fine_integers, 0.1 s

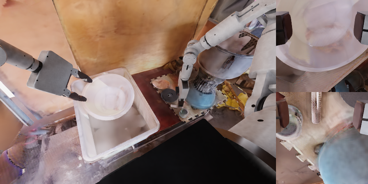R 425 -620 118, 7 -23 -97, 79 -58 19, 100. L 616 9 383, 25 -39 -88, 64 -61 46, 101. Base. Head -29 48. Camera 54 -29 896, 58 -32 -75, -48 -88 0
42482,-61991,11787,25965,12970,-608,10014,61611,875,38347,24604,10138,1200,10137,0,0,0,-5049,8379

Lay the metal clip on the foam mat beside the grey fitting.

42178,-62058,12322,25973,12946,-719,10100,61613,873,38343,24606,10151,1210,10133,1,0,0,-5031,8399
